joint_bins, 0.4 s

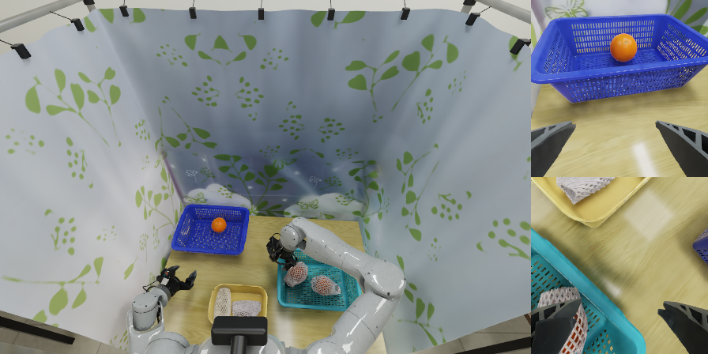R joints 7 -41 -12 -104 17 7 69, 396 -101 149, -3 27 -96, 74 65 16, 79. L joints 118 -78 -124 -134 0 49 -48, 356 306 119, 79 -22 -58, -26 -97 1, 79. Camera -47 -69 1170, 68 2 -74, 2 -100 -1

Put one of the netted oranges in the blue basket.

180 124 62 130 142 102 125 255 128 128 128 128 128 128 128 255
